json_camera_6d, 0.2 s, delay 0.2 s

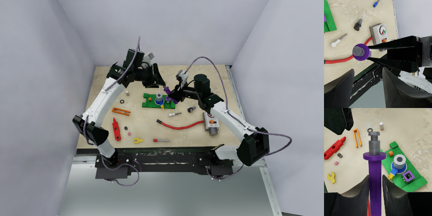R 48 -79 841, -85 -24 47, 49 -67 55, 18. L -7 -120 780, 70 -4 71, 70 -9 -71, 45. Camera 966, -1 -48 -88
{"right": {"position": [0.048, -0.079, 0.841], "rotation": [-0.188, -0.702, -0.687, 0.493, -0.672, 0.552], "gripper": 0.018}, "left": {"position": [-0.007, -0.120, 0.780], "rotation": [-0.098, -0.995, 0.035, 0.703, -0.094, -0.705], "gripper": 0.045}}

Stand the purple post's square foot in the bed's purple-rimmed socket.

{"right": {"position": [0.042, -0.090, 0.815], "rotation": [-0.142, -0.660, -0.738, 0.462, -0.703, 0.540], "gripper": 0.005}, "left": {"position": [-0.007, -0.120, 0.780], "rotation": [-0.098, -0.995, 0.036, 0.702, -0.095, -0.706], "gripper": 0.045}}
